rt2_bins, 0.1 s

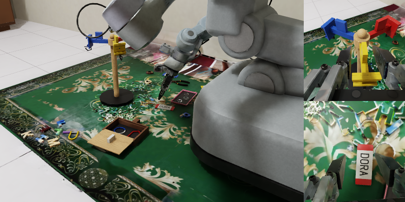R 310 -11 68, 34 16 -93, 38 -92 -2, 48. L 472 92 371, 74 -48 -47, -56 -83 -1, 33. Camera -365 993 696, 51 -71 -48, -81 -58 -1

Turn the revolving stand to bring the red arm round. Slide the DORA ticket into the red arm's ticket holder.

0 128 125 127 126 130 125 135 128 128 128 128 128 128 175
